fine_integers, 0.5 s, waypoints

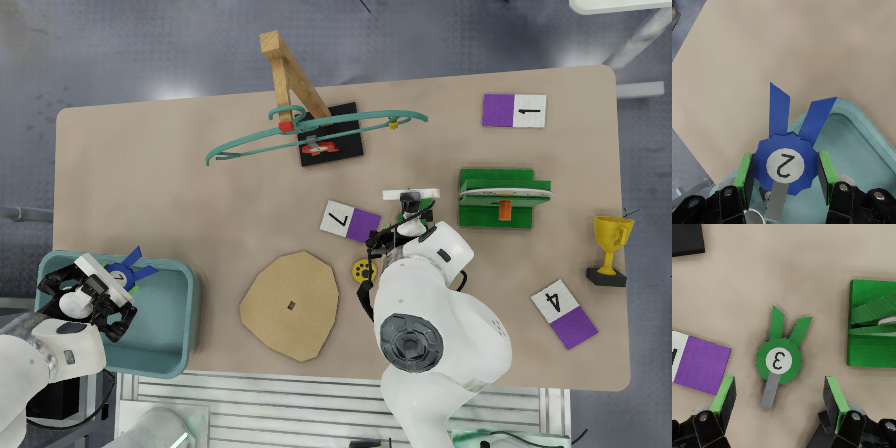R 504 -198 73, 43 1 -90, 0 -100 -2, 80. L 407 290 212, 42 8 -90, -62 -70 -35, 58. Camera 467 -210 860, 5 19 -98, 1 -98 -19
50419,-19825,7300,-30520,109,-6832,7958,40680,29000,21228,-26400,10799,-5347,5751

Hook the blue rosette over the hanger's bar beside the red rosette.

50431,-19808,7305,-30514,104,-6829,7967,45773,22044,23670,-20478,16305,-5779,1755
